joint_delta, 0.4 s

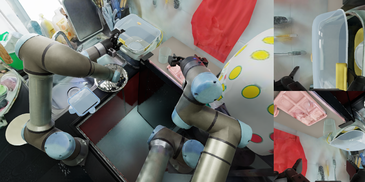R joints 65 -144 134 -136 -70 -13, 371 -231 443, 85 -1 -52, 1 100 0, 88. L joints 68 -53 112 -234 -111 -88, 680 77 259, 74 -67 -9, -6 6 -100, 87. Camera -107 -45 970, 48 2 -88, 6 -100 1

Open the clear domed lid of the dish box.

L497462492559503505500
